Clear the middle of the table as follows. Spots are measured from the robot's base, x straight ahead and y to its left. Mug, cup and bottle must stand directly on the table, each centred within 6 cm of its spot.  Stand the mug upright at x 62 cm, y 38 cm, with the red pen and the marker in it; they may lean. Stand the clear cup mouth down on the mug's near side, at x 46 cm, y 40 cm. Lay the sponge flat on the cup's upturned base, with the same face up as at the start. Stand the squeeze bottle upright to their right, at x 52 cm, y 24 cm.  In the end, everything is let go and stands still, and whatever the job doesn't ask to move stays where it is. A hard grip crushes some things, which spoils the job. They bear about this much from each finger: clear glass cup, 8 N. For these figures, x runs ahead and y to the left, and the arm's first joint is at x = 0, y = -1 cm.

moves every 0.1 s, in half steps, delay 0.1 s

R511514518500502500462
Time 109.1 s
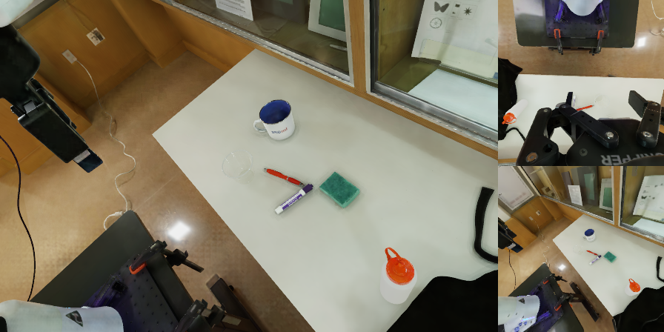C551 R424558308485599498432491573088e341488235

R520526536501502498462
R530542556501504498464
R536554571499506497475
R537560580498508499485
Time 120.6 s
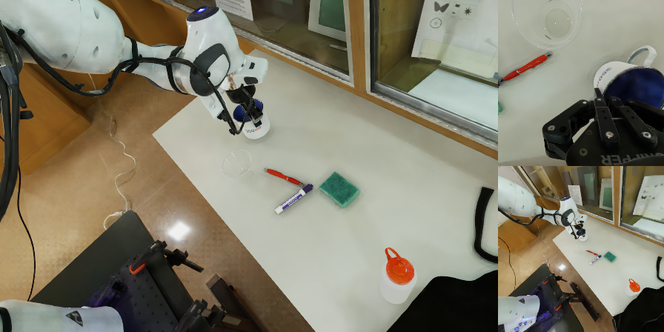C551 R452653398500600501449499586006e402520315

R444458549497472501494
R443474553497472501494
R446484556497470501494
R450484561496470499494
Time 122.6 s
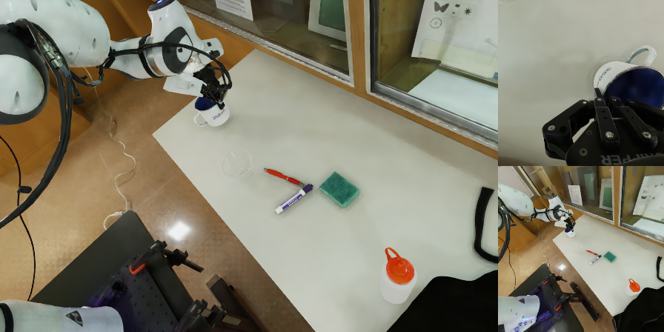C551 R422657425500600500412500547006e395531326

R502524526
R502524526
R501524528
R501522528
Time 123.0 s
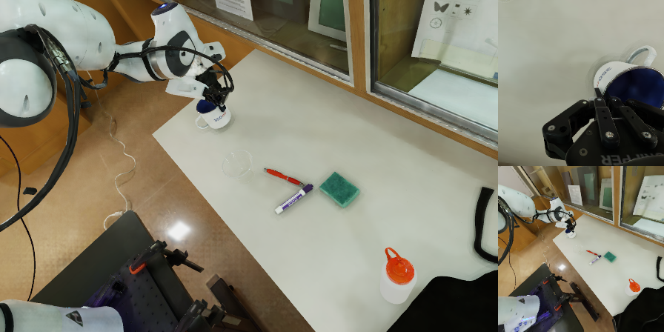C551 R422660425499600499412500547006e395533327

R503516528
R503510528
R503506528
R503504528
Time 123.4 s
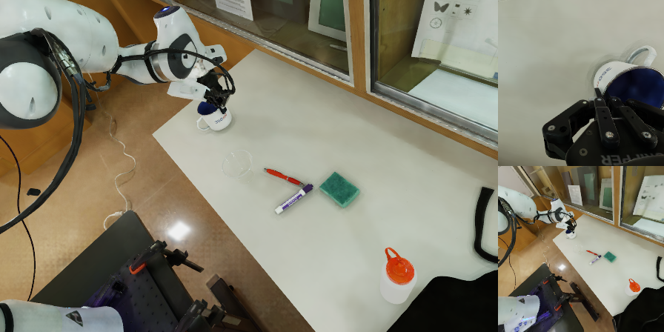C551 R422661425499600499412500547006e395534327

R503504528
R503504528
R503504524
R504502518
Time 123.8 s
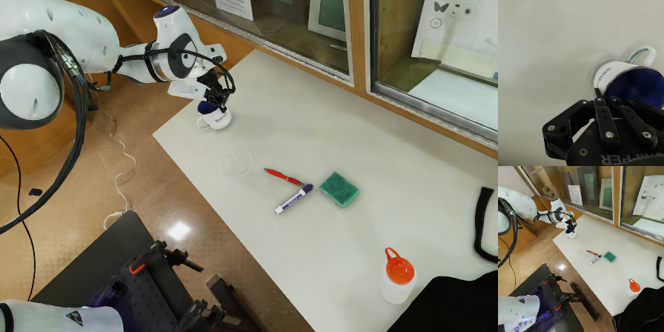C551 R421662427499600500411499546006e395535328

R505500510
R505500504
hold
R500502494
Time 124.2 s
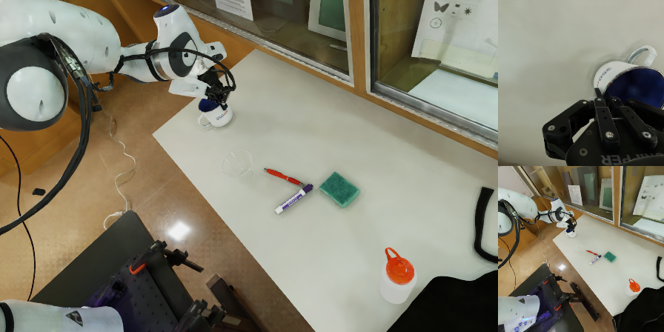C551 R422662429501600501411500546006e394537329

R498502493
R498502493
R498502493
R498502493
R497502495
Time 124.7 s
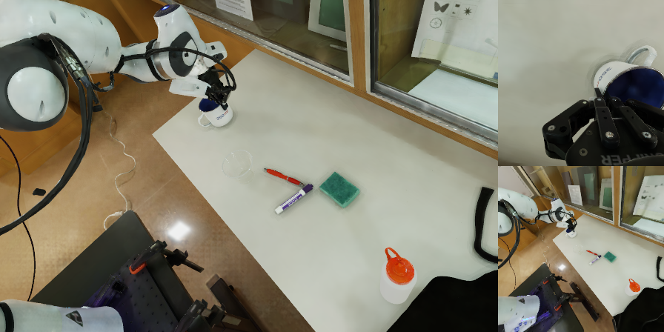C551 R422662429501600501411500546006e394537329

R497502495
R497502495
R497502495499500502540
R497500495499500502540
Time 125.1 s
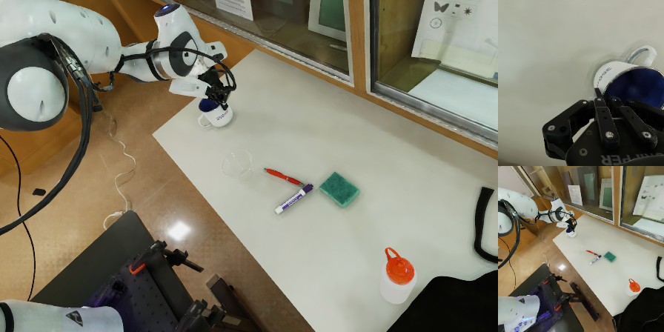C551 R422662429500600500411500546007e394537329

R497500497499498502540
R497496503502498501540
R497466503502500501540
R499436504500500500540
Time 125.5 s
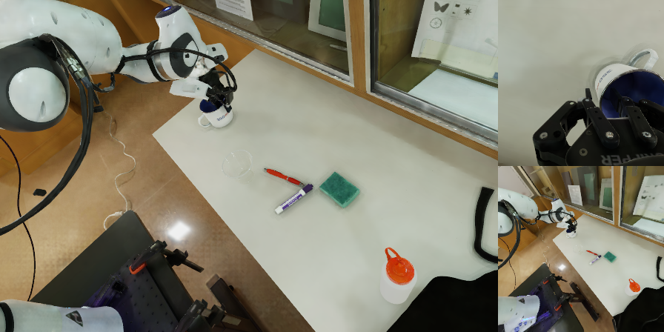C551 R422663428500600499411500546045e394536328

R497406495494492498540
R497382484487486496533
R495386471479476493524
R497402459472468489514
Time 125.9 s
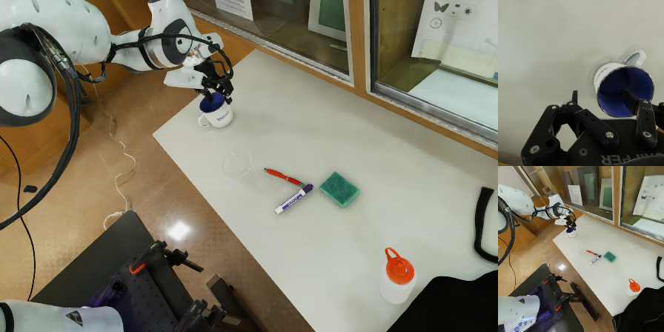C551 R422650426500600494409503540083e393532327

R501430446469464486505
R506454439466462482500
R510470432466462482500
R513478428466460482500
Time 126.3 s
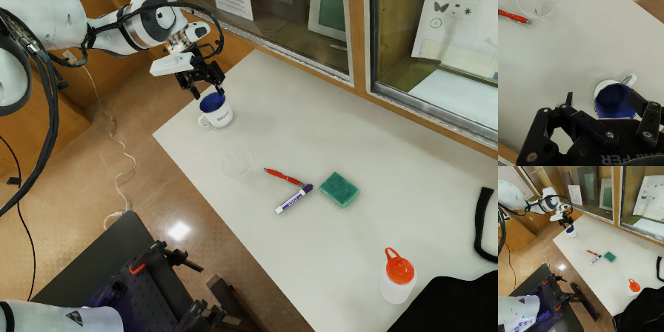C551 R420642418507597478403512522088e389527326

R516480427466460482500
R515480423466460482500
R514480418466460482500
R513480416466460482500
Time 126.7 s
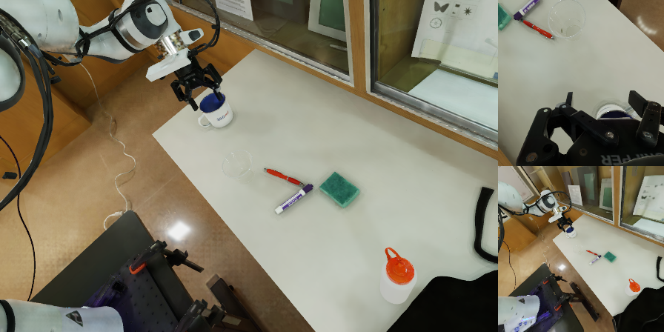C551 R421642407519591463402520499088e386526327

R512480413466458482500
R510480413466458482500
R510480413466458482500
R509480415468458483500
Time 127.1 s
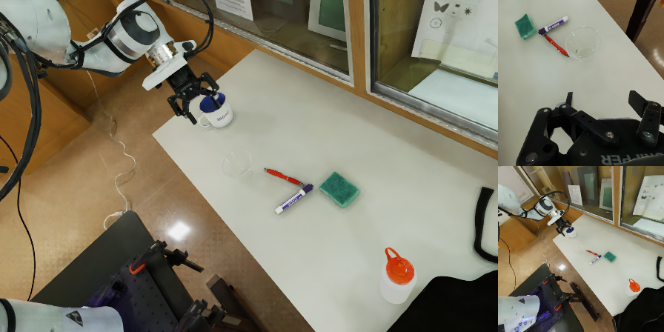C551 R421642396532581452406523476088e382524327

R510484419468458483500
R509488423467456485500
R510498432467456485500
R510508438467456485500
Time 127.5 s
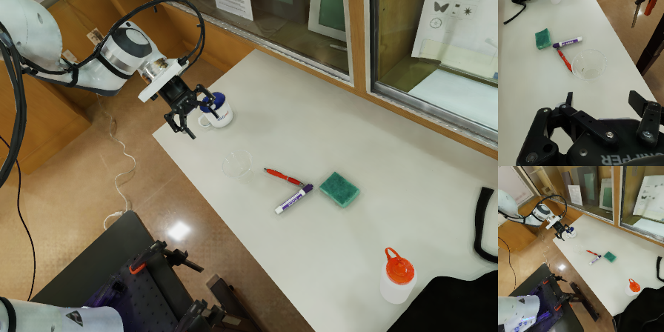C551 R421643384547569446414522454088e378523327

R509518448467456485500
R508526456467456485500
R509538465467456485500
R509548473467456485500
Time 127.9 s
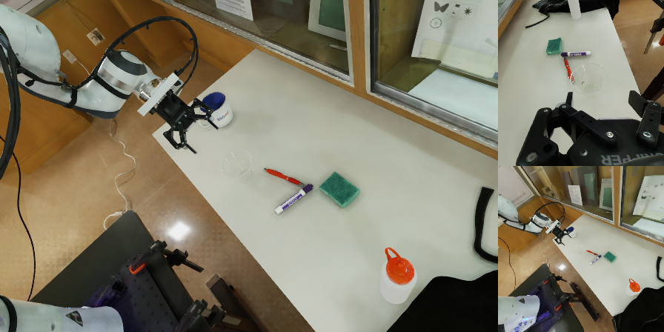C551 R421647376562556445427516434088e373524329

R509552480469458486500
R508550488470462488500
R508542494476468490500
R508534501482472492500
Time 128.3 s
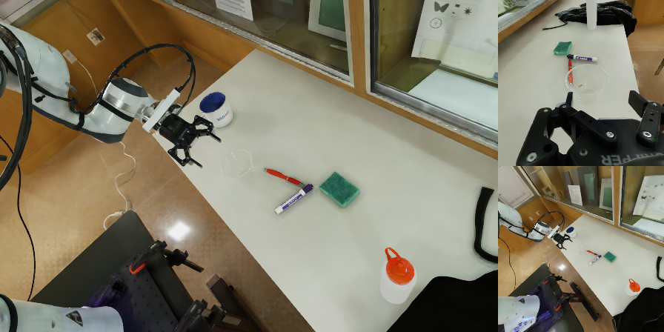C551 R422655372574544449440508420088e370530332

R509526505485476493500
R508520507489480494500
R506518508491482495500
R505518510491484495500
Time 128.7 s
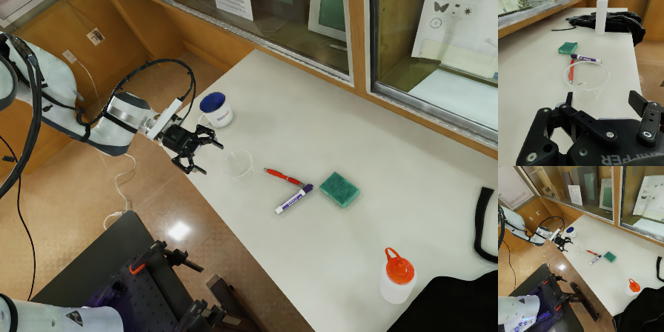C551 R422659370579539452447503415088e368535334

R503518509492484493500
R503518509492484493500
R502514513495486496500
R503510516499488497500
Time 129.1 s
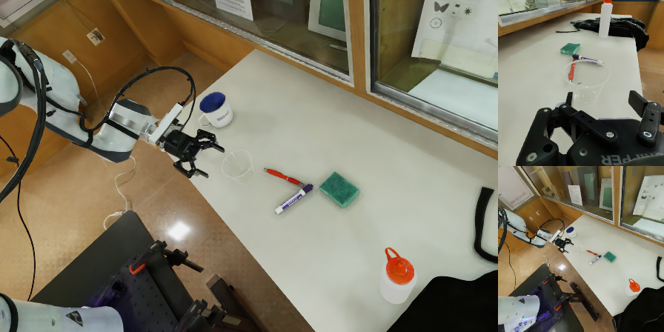C551 R422661369582535454451499413088e366537335

R504506518501490498500
R504502518503492499500
R503502518503494499500
R503504518503494499500
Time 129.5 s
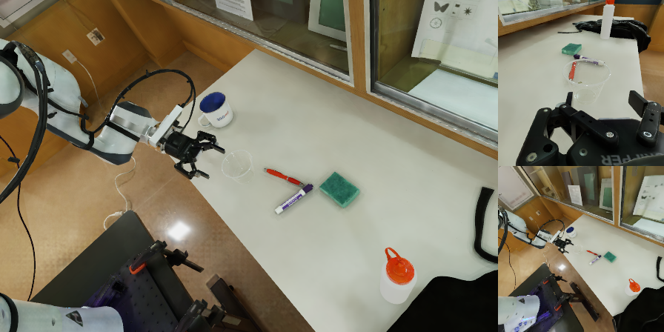C551 R423661370582534455452499412088e366537335

R499504515503494499500
R499506510
R496508505
R497508503
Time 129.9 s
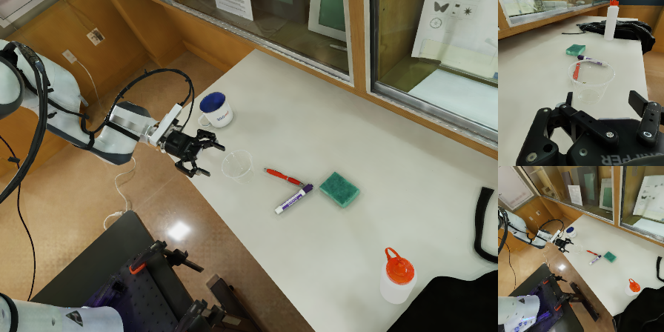C551 R423661371584533457455499411088e366538335

R497506501
R500504500
hold
hold
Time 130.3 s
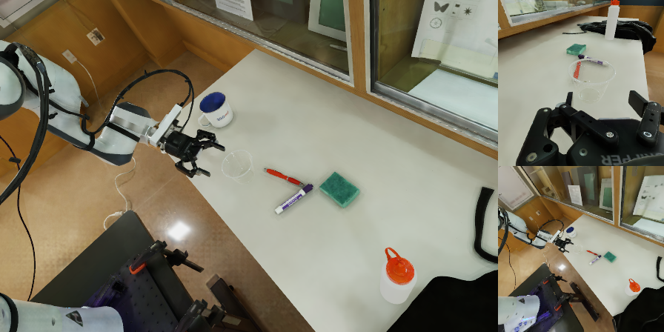C551 R423661371584533457455500411088e366538335

R518512497
R537522495
R556530485
R566534478
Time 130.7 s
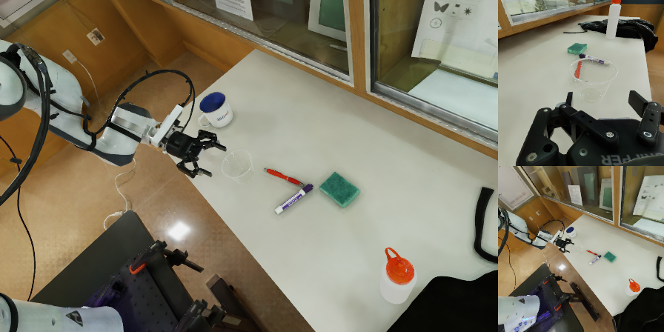C551 R426663371584534458455500411088e367539335

R565532475
R554528478
R542520482
R532516485
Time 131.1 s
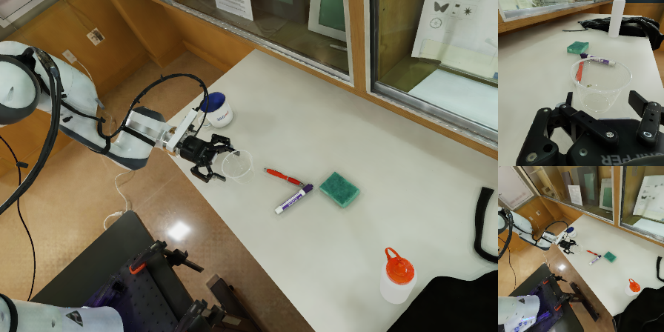C551 R434668368584534457455500411088e371542336

R525512487
R523510489
R523508489
R523508487
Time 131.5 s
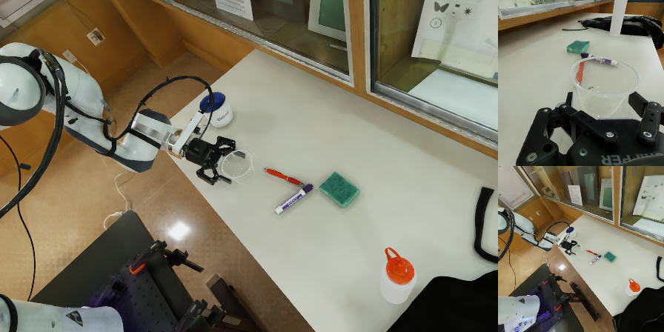C551 R437669367584534457455500411088e372543336

R523508487
R521506488
R516504489
R511502491
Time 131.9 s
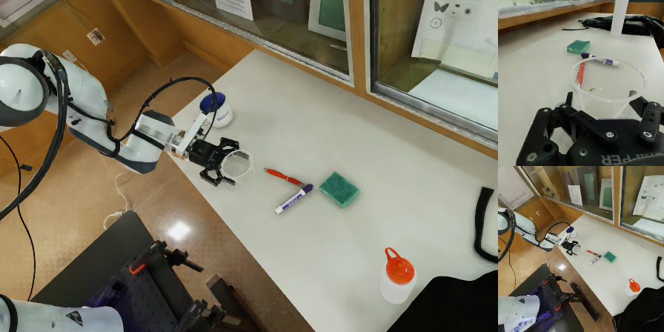C551 R439670366584534457455500411088e373543336

R507500492
R506500494
R506500494
R506500494
R504500493
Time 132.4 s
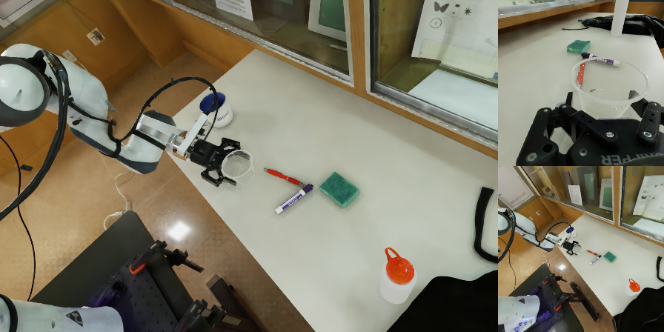C551 R440671366584534457455500411088e373543336

R502498494
R499498496
R498496499
R498496499
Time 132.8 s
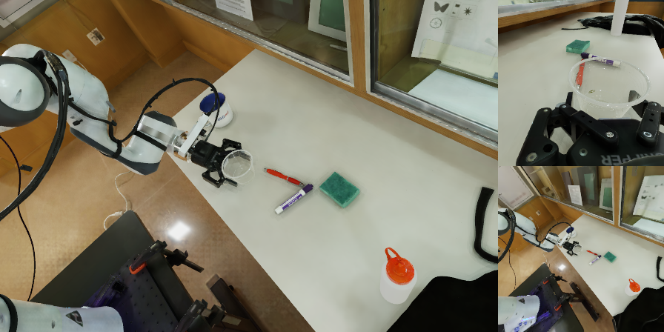C551 R441671365584534457454500411088e373543336

R497496501
R497496501
R498496499
R498496499
R498496499
R498496499
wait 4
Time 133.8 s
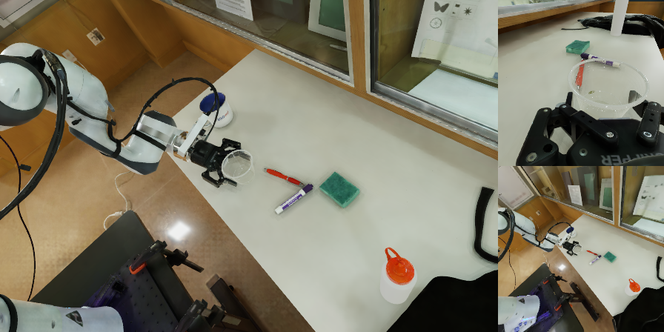C551 R441670365584534457454500411088e373543336

hold
hold
R499500502500500500487
R499500502500500500487
R499500502500500500489
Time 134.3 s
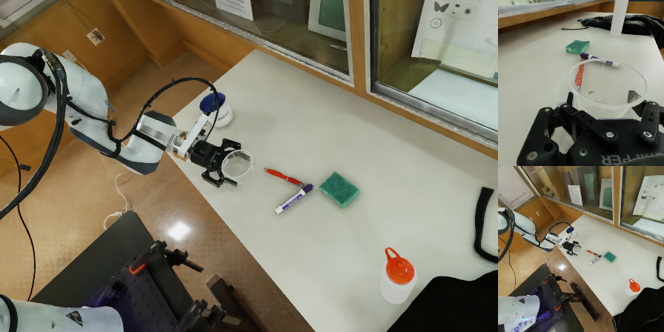C551 R440671365584534457455500411075e373542336

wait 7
R500480500
R500460500
R500442500
R499428496
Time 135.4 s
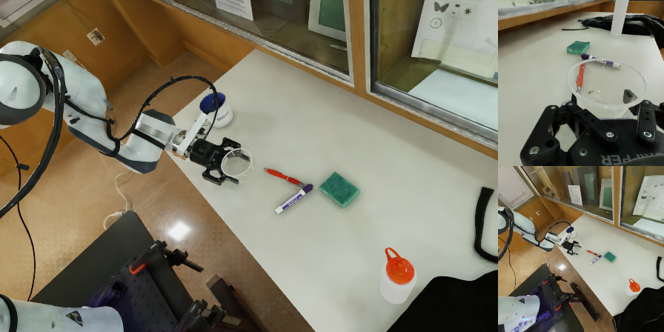C551 R440668366584535458454501411075e373540335

R500442494
R499458489
R500476487494500500500
R500488487494500500500
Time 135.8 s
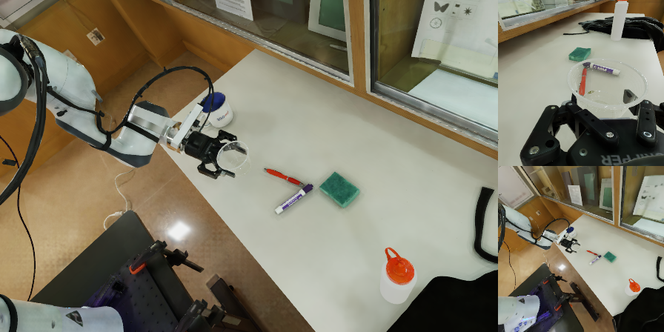C551 R440661366584535458454503411075e373535334

R499492489494500500500
R501492492494500500500
R502492494
R501492496
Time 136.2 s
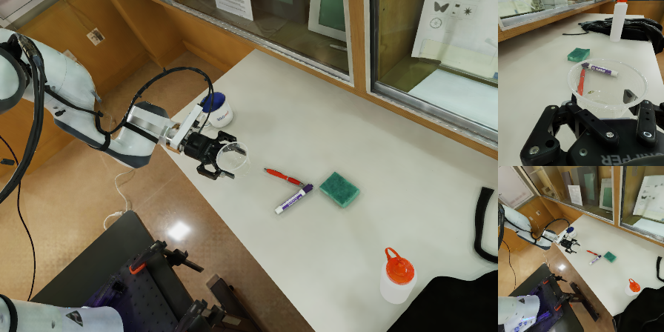C551 R440661365584535458455501411075e373535333

R501492498
R500496500
hold
hold
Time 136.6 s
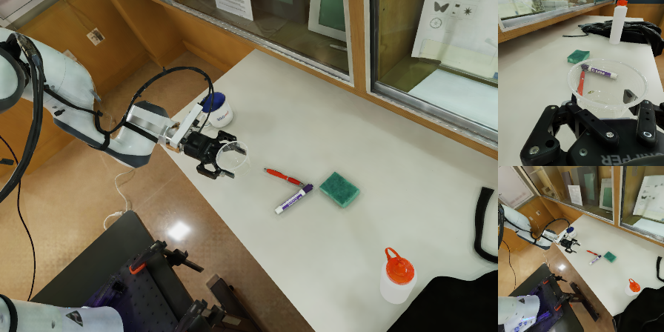C551 R441660365584534457455500411075e373533333

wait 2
R490488505513500500500
R483472513526502498500
R472468520541502497500
R466470527552500496500
R463478528558498498500
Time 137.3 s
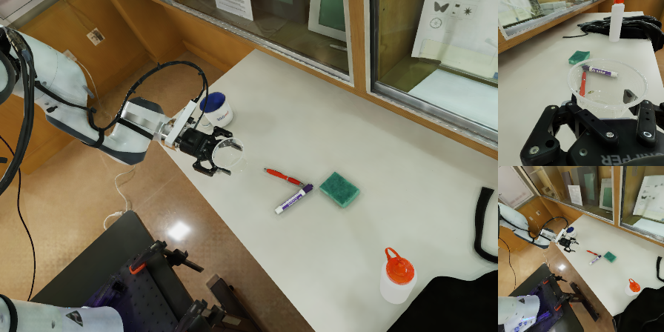C551 R438656368584538461453513413075e372529331

R462482525559498499500
R463486523559498499500
R463486523562500497500
R462486525562500497500
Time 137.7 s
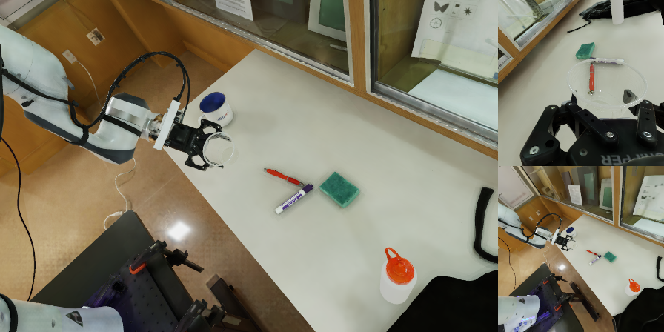C551 R432653372585545473454539420075e370521327

R461486527561500499500
R461488527559498499500
R461488527559498499500
R463490528561500499500
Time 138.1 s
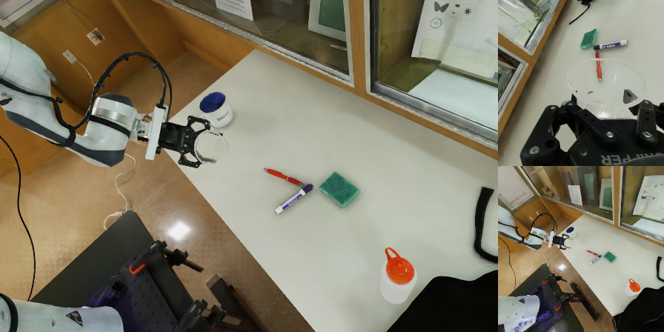C551 R427650377586548487456561434075e368516324

R463490528561500499500
R463492530561500499500
R463492530559500499500
R461494529559500500500
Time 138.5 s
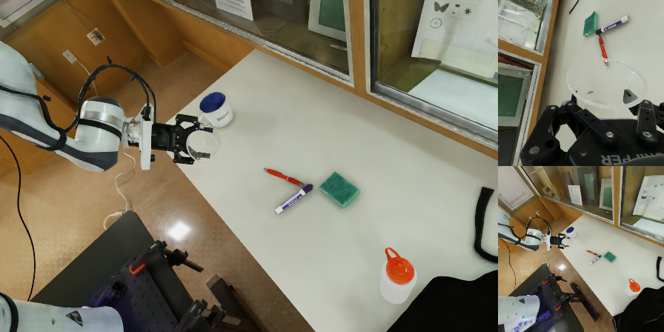C551 R421648381588547501458579456075e364513322

R461496529559500500500
R463498530559500500500
R463498530559500500500
R465498530559500500500
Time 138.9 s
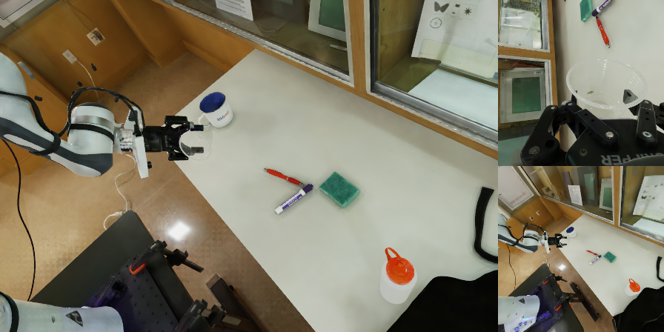C551 R415647386589544514459589481075e360512321

R467496531558500498500
R467496531558500498500
R467498531558500496500
R467504531558502496500
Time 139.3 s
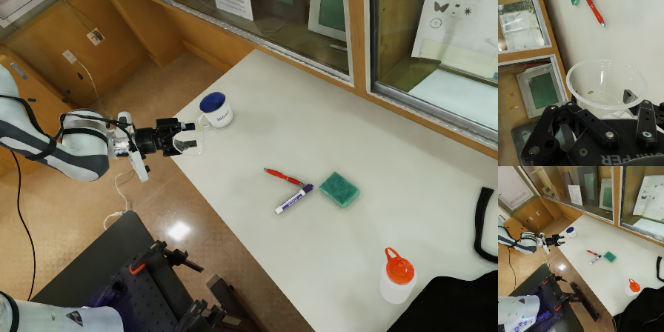C551 R409645391589538526459591507075e356513321

R468510532558502496500
R468514534558500498500
R467516537558500498500
R465516541558500498500
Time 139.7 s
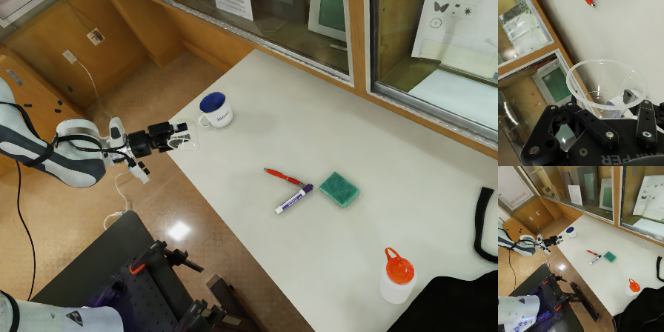C551 R404643394590528535460585534075e351515322

R465518543558500498500
R464520545556500497500
R464524545556500497500
R464526545558500498500
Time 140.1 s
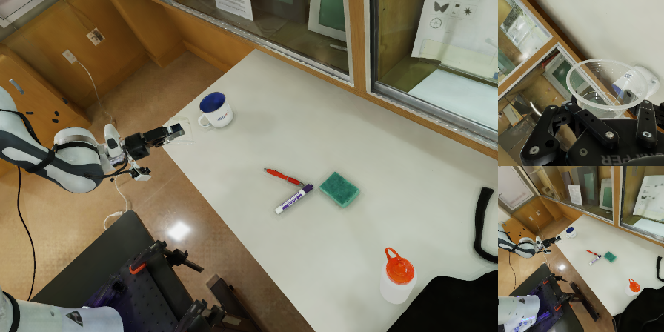C551 R398642398590517540461572557075e346521325

R465526543558500496500
R465528541558502496500
R464530539558502498500
R465532537558504498500
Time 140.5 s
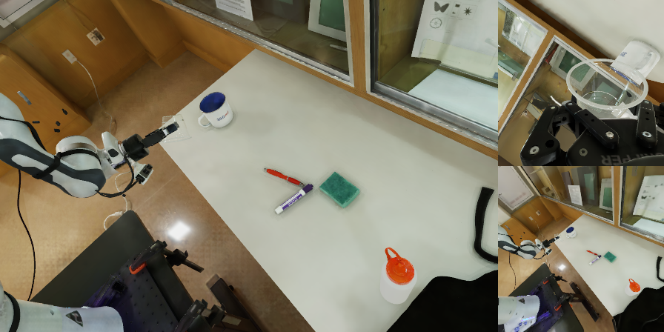C551 R393642404590503544461553575075e341530328

R465532535558504498500
R466532533558506498500
R465534530558506498500
R465542530558506498500
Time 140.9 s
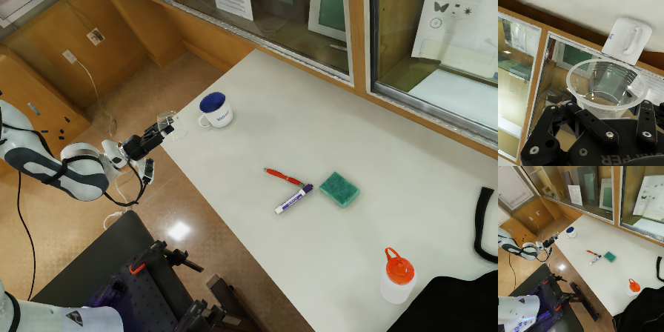C551 R387643408590491542462530588075e336540330

R467546529553506499500
R476546522540504499500
R484548516530504497500
R491548510522504499500
